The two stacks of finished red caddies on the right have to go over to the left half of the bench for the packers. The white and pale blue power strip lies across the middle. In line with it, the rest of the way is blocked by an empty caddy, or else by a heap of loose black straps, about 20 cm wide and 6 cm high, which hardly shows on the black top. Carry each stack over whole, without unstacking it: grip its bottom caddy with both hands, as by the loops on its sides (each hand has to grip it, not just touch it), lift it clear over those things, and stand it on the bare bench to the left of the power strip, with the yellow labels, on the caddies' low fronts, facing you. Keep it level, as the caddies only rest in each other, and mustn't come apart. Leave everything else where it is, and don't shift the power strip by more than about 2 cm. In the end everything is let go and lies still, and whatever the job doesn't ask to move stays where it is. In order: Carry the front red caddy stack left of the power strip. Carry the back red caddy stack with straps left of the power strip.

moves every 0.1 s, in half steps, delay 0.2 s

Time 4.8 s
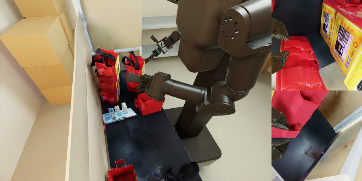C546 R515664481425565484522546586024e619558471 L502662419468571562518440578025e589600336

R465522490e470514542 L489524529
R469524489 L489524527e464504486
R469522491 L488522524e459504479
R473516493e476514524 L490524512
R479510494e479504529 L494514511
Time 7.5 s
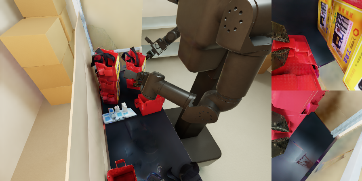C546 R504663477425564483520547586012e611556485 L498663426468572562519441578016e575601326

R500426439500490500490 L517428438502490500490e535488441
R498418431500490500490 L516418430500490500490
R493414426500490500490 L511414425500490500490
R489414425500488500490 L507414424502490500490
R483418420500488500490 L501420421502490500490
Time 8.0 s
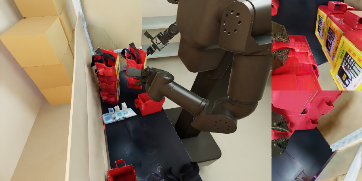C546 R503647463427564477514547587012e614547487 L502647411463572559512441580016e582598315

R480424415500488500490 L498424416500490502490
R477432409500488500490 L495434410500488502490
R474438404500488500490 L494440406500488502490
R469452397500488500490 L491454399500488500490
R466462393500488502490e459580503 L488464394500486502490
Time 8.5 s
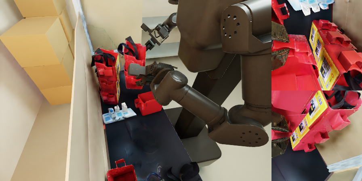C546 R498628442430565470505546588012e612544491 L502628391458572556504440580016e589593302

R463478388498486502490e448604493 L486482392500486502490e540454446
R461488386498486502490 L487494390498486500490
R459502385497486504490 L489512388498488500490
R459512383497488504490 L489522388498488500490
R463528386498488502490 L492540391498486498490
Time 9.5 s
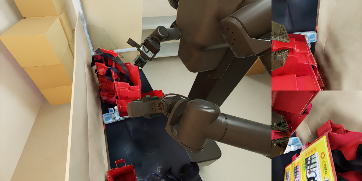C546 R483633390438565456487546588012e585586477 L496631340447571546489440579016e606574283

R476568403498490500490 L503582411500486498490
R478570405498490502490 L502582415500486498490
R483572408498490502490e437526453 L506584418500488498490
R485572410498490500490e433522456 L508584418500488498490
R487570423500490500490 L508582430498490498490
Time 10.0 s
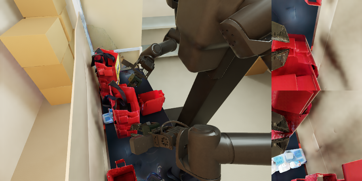C546 R478651367442564451479546586012e573596462 L496650319443571541481440578016e608573284

R489568433500492500490 L506578442498490498490
R493556456 L505566462500494498490
R495546473500496500490e462504487 L504556476
R496530485e463502504 L502538488
R497518493 L503526496
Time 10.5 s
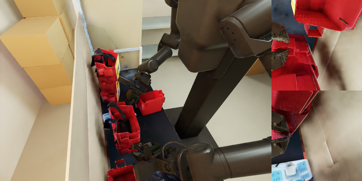C546 R476668353445565447474547584012e562599452 L497667306441571537476440577016e606576285

R498506498 L500512500
L502506500
L504504499
L504504499
L504504499
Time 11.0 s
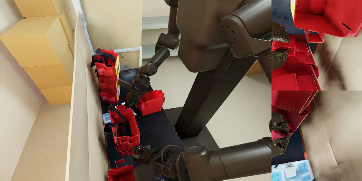C546 R475671352445564447473547584012e558599453 L496671305440571537476440577015e604577285

L504506499
L504504501
L504504501
L504504501
L504504501
L504504501
R502502500496500499514 L502504498504500501514
R499502504490500496512 L500502498510500504510
R505500509490500496510 L507498495510500502509
R503496521e488496532 L511492494
R513482531494502499500e495492550 L525480484506500501500
R518470538494500499500 L536472482510502504500
R526468561494502499500 L553474477508502503500
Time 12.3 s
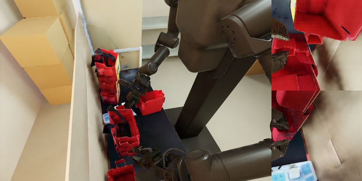C546 R477670353447562442474553581022e558598457 L497669304439568541477435573024e605576284

R533470581494504499500 L563474478506502501500
R532482609498508498500 L573480502502506500500
R529488625501510496500 L571486524498508502500
R518496633503508496500 L559488567496508499500
R507502633503508494500 L546488595494508499500
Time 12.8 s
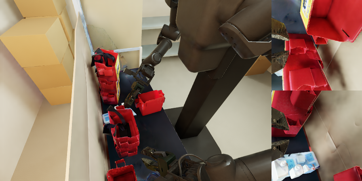C546 R484663370446560441477557579023e565592475 L509663301438564545481432571025e613568283

R496508627505508495500e532454560 L522484621494510501500
R491512622505508495500e528458548 L505484633494510501500e529520546
R492518618503510494500 L488482640495510503500e512536547
R492522618505508495500 L474480640497508504500
R491526620505508495500 L462480638498510502500
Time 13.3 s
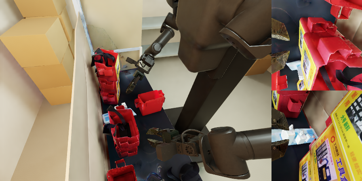C546 R486664399446564445485557581023e572581491 L516660325441568543486439578025e622567290

R491524622505508495500 L456478638498510502500
R491524622505508495500 L447474633495510505500
R487520620505508497500e512470522 L444474634495510505500
R477512612505508497500e507476517 L433476627495510503500
R470506602505510495500 L422476621495512503500
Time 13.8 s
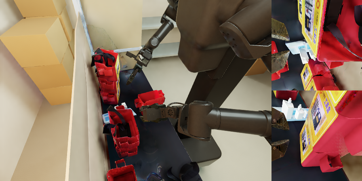C546 R485670427446567449493556582023e572571501 L506657356443571542492444582025e616581301

R453490585505508495500 L405486601495512503500
R439480571505508497500 L395494589497512504500e384560561
R429470549504506499500 L396502563497512504500
R427466534504506501500 L403508544500510502500
R440468520 L430510520500508502500
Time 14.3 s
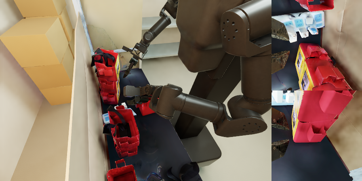C546 R477669446448572455502554584023e569566505 L486655381446572543499448585025e594596315

R455476513502502502500 L453508514500506500500e439502489
R476488508 L481506507e468498484
R483490507e501506494 L494504501
R491494505e505506495 L504504503
R491494505 L504504503
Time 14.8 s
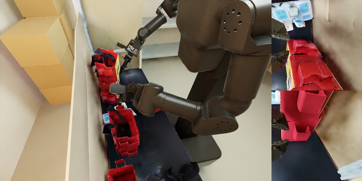C546 R468665449447573456503553585023e564566507 L472656385447572545503449586025e578599317

R493496503 L504502503
R493496503
R495496503
R496498501
hold
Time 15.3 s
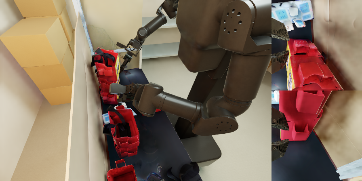C546 R467665450447573457503553585023e564567506 L473657385447572545503449586025e578599317

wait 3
R494498501 L491506503
R487498502 L483512507
R477496502 L461522514
R469492503 L448530521e444498507
R466498498 L450532522e442496504
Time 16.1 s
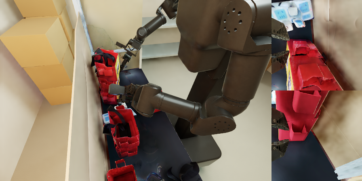C546 R465664450446573457504553585023e563567506 L471659386448572546504449586025e575599318

R466506494 L456532521
R472518487 L466530521
R474524483 L472526522
R477526480 L476526520e467494504
R475526479 L478526521e464492500
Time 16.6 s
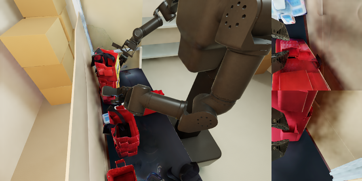C546 R458666449446573457504553585023e558571504 L460667391448572546504449586025e564599321

R480520484 L483522513
R486514487 L488516508
R493506493500500500478 L490504508500500502475
R497502495500500500478 L495500505500500502475
R500502498500500500484 L498498502500500500482e489494484
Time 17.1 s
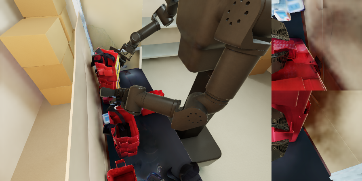C546 R454671446446573457504553585020e554576499 L457673394448572546504449586022e558598322

R502500498498500500488 L500500500500500500485e487492480
R502484498498500500488 L500486500500500500485
R502470498498500500488 L500470500500500500485
R498456500 L496458501
R496454499 L494454501
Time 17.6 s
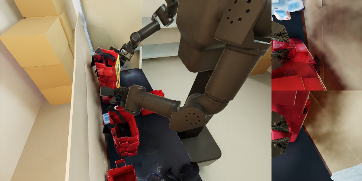C546 R454670445447573457505553585013e555576499 L457671394448573545504449586016e556597320

R496470499e508496503 L496470501e493494481
R496486497e507504497 L496486499e493494483
R498496498 L496494499
R498496500 L496494501
R496494499 L496494501
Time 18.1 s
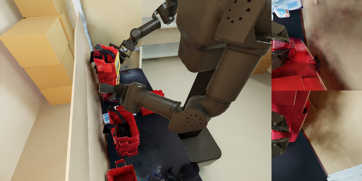C546 R454665445447573457504553585013e556574501 L457666394448572545504449586016e556597317

R496494499 L494494501
R496496497 L496494501
R498498498 L498496500
hold
hold
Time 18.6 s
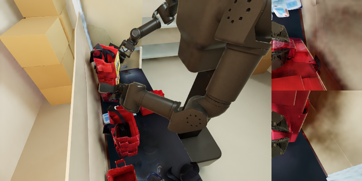C546 R454664445446573457504553585013e556574501 L457665394448572546504449586016e556596317

hold
R501488496 L503488496
R499476492500496500490 L505476493500496500490
R501452480500490500490 L515452482500492500490
R503434470502488498490 L525434474500488500490
R504416456502482500490 L533416461502484502490
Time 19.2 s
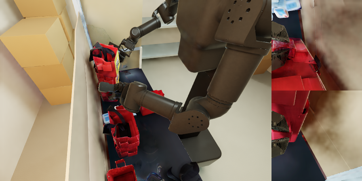C546 R453660444447572456503554584013e556573502 L457661393447572544502449586016e558596315

R507410448502478500490 L544410455502482500490
R516414440502476500490 L557416451502480500490
R523420437502476502490e485488507 L566422448502478502490
R540436436500476502490e495494503 L582436449502480500490
R550444436500480502490 L590444451502480500490
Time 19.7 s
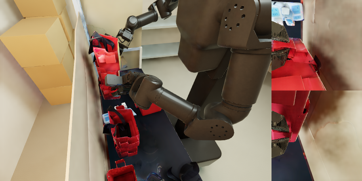C546 R456640431455573448489553584013e552566507 L467641381440572535488449585016e573596308

R564454438500482500490 L600456452502482498490
R573460442500482498490 L607462456500484498490
R581468441500484498490 L609468454500488498490
R583470441502486500490 L609472454500488498490
R587476440500488500490 L610478450500490498490
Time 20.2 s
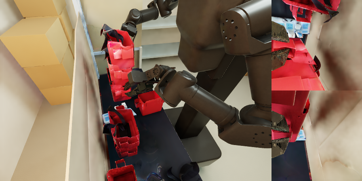C546 R470627416464572441475553581013e552565508 L489628368435572525475449582016e598589300

R590480438500490498490 L608480448500492498490
R588486436500492498490 L603486445501494496490
R582488437500494498490e528532476 L597488444499496496490
R574492438e527540470 L587494444
R567496439498496498490 L579500445499498496490
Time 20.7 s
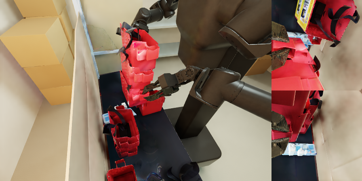C546 R490621400468573439468553579013e558567506 L513622355432571520468448579016e621563287

R560502437 L571506443
R556506435 L565512438
R552516424 L559524427
R549524415 L555534418
R543542406498500498490 L548550409
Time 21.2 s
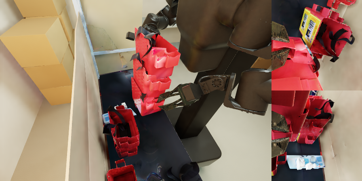C546 R504621385470573438467553578012e563577497 L528621340432571519467447578016e626532277

R539554403e537558405 L541562404496502497490
R532566406498502498490e536548409 L529576405e490498490
R526576411 L522584410496502499490e481522482
R520584418 L516592418
R519588424500502498490 L514596421498504498490
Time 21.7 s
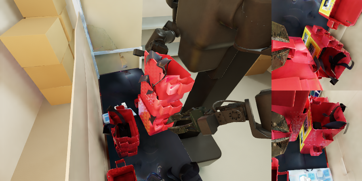C546 R512635364469573439468552579012e570590477 L537635319433571520467447578016e626522277

R521590426 L515596423
R523590427498502498490 L517596424496504499490
R525586437500502498490 L519592436e490562500
R523580449 L516586444498504498490e496562510
R516564464500502500490 L510570463
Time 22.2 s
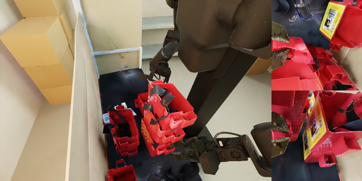C546 R517657346468573439469553579012e572596462 L540657301433571521470448580016e620534272

R510550477 L504556474
R506534489e478506496 L504538489
R505520495e473504505 L503526494
R502508498 L502514498
R504504499 L506508499
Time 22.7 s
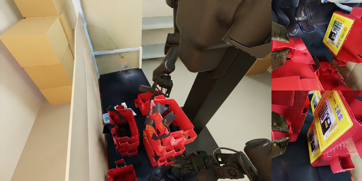C546 R519670340467573440471553580012e572597455 L541671294434572522470448580015e620545274

R506504501 L508504501
R506504501 L508504501
R506504501 L508504501
R506504501 L508504501
R506504501 L508504501
R506504501 L508504501
R504502501 L506504501
R504502501 L506504501
R504502501 L506504501
R504502501 L506504501
R504502501 L506504501
R502502502496500497514 L504502499504500501514
R499502504490500496513 L501502496510500504510
R498496510492502497511 L505498495508500503508
R494492521496504499500 L504490489504500503500
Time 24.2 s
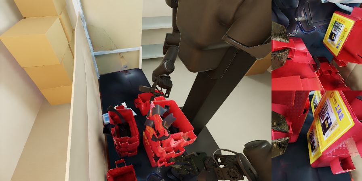C546 R520671339468571437470555578016e569597457 L542672294433571524471446579019e620546275

R499476528494502499500e493492543 L519476485506500503500
R503468539492502499500e494486558 L530466481508500503500
R500458547494502501500 L541462475506500503500
R500450545494502499500 L542462471506500503500
R491440543 L541466464
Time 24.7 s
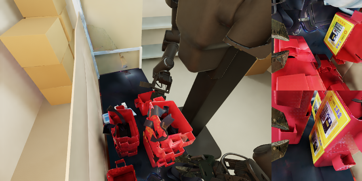C546 R522666344470568433472561574024e569595465 L547667291431567528472440575023e620542274

R478434543 L540470456
R476444530 L530478465
R478462523 L521486473
R486482512 L507492485
R486492508 L499496492
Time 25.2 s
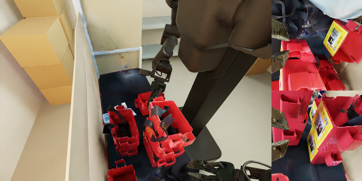C546 R522653353471567431473563573024e569591476 L556660284431566530473438574023e622534273

R489498504 L494496497
R489498504 L494496497
R489498504 L494498499
R489498504 Le507504505
R493498503
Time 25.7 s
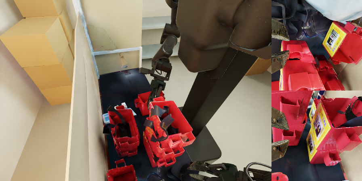C546 R521651353471567431473563573024e569591477 L557659283431566530473438574023e622533274

R496498501
hold
hold
hold
hold
hold
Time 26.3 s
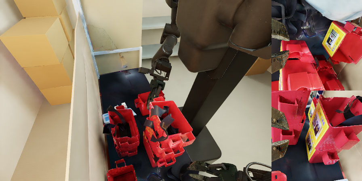C546 R520651354470567432473563573024e569591477 L556659283431566530473438574023e623534274

hold
hold
hold
hold
hold
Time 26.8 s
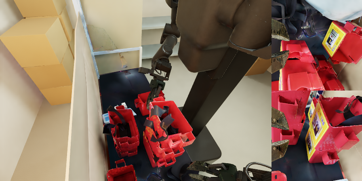C546 R520651354470567432473563573024e569591477 L556659283431566530473438574023e623534274

hold
hold
hold
hold
hold
